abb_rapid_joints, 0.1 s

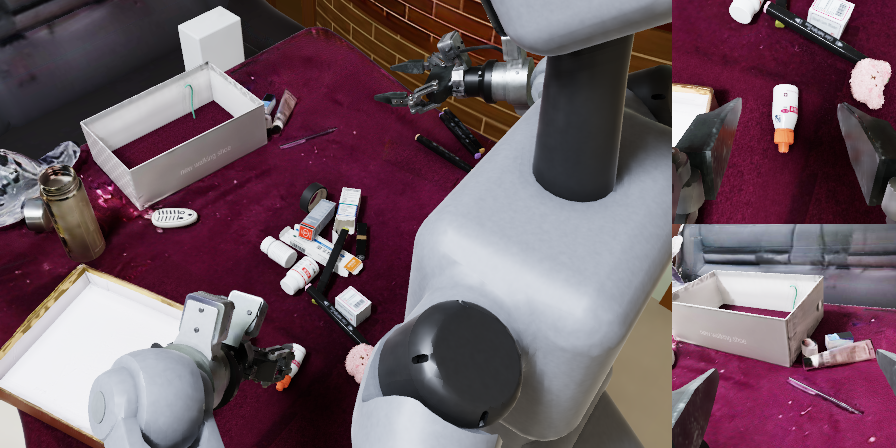R joints -99 64 73 135 39 -33 -25, 417 -320 205, 92 28 -26, 29 -96 1, 88. L joints 123 -22 -88 -139 -44 29 55, 254 168 150, 21 -69 -70, -96 -29 0, 54. Camera -109 495 899, 41 -53 -74, -79 -61 0
T_ROB_R: MoveAbsJ [-98.8,63.8,72.9,135.4,38.9,-33.1,-25.1], vmax, fine, tool0;
T_ROB_R: g_MoveTo 88.2;
T_ROB_L: MoveAbsJ [123.2,-21.8,-88.0,-138.6,-43.6,29.1,55.2], vmax, fine, tool0;
T_ROB_L: g_MoveTo 54.0;

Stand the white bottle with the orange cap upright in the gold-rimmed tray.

T_ROB_L: MoveAbsJ [123.6,-21.5,-87.1,-138.5,-43.2,28.6,54.3], vmax, fine, tool0;
T_ROB_L: g_MoveTo 53.2;
